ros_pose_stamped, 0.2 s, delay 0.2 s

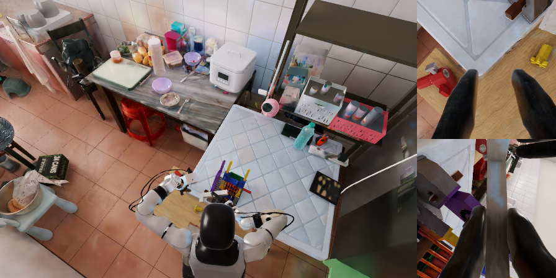R 262 21 138, 67 69 -28, -1 39 92, 18. L 296 155 132, 20 -37 -91, -92 -38 -5, 33. Camera -139 36 1199, 57 3 -82, 8 -100 2
right_pose: {position: {x: 0.2624, y: 0.0208, z: 0.1383}, orientation: {x: 0.193, y: 0.778, z: 0.518, w: 0.300}}
right_gripper: {position: 0.0181}
left_pose: {position: {x: 0.2957, y: 0.1547, z: 0.1320}, orientation: {x: 0.809, y: -0.547, z: 0.192, w: 0.100}}
left_gripper: {position: 0.0328}

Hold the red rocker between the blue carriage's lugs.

right_pose: {position: {x: 0.2669, y: 0.0172, z: 0.1569}, orientation: {x: 0.221, y: 0.776, z: 0.519, w: 0.280}}
right_gripper: {position: 0.0000}
left_pose: {position: {x: 0.3236, y: 0.2018, z: 0.1136}, orientation: {x: 0.839, y: -0.465, z: 0.262, w: 0.106}}
left_gripper: {position: 0.0335}
